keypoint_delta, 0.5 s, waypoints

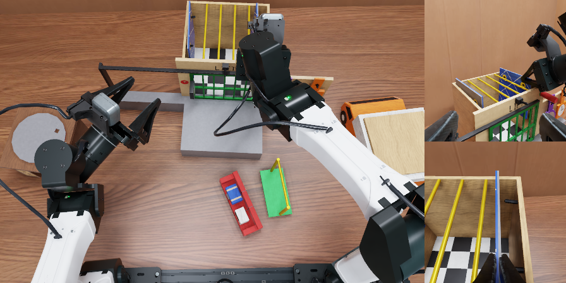R 95 654 443, 0 49 87, 100 2 -1, 4. L -131 590 297, 63 -12 77, 77 -1 -64, 60. Camera 893, 0 94 33, 100 0 0

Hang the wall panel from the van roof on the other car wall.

R508501502517501499508500498 L500500500497500503503500497
